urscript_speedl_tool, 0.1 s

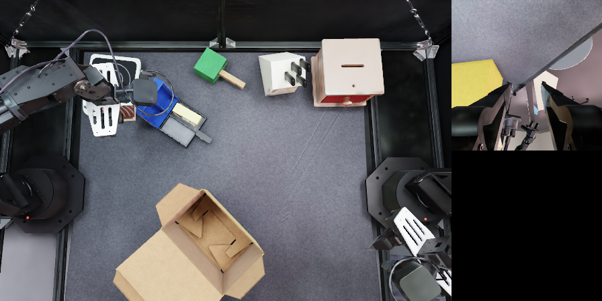R 303 628 -119, -38 88 -28, 58 0 -81, 34. L -250 705 194, 0 100 -2, -11 2 99, 35. Camera 857, 0 99 14, 100 0 0

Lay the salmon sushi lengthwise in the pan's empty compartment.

speedl(in_tool([0.000, 0.000, 0.000, 0.00, 0.00, 0.00]), a=5) # right
rq_move(96) # right
speedl(in_tool([-0.096, -0.015, -0.004, -0.01, -0.02, 0.42]), a=5) # left
rq_move(255) # left
